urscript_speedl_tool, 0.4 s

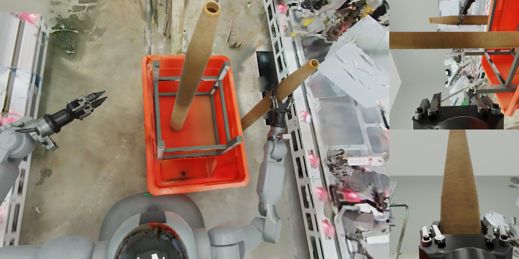R 553 873 502, 2 -42 91, 100 2 -1, 67. L -191 787 352, 80 0 60, 0 100 0, 43. Camera 1533, 16 94 29, 99 -17 0

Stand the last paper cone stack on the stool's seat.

speedl(in_tool([0.222, -0.040, 0.064, 0.22, -0.01, 0.10]), a=5) # right
rq_move(186) # right
speedl(in_tool([0.000, 0.000, 0.000, 0.00, 0.00, 0.00]), a=5) # left
rq_move(141) # left
